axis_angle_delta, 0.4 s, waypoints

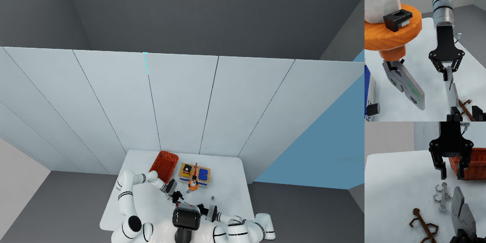R 202 -87 80, 31 80 -51, 93 -36 0, 5. L 237 16 129, -24 -66 -71, -94 35 -1, 27. Camera -67 14 1340, 68 2 -73, 5 -100 2

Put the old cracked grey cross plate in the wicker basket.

right position: 0.2 0.0 0.0; rotation: -0.34 -0.84 0.43 0.1; gripper: 0.0
left position: 0.2 -0.3 0.2; rotation: 0.03 0.63 -0.78 1.1; gripper: 2.6
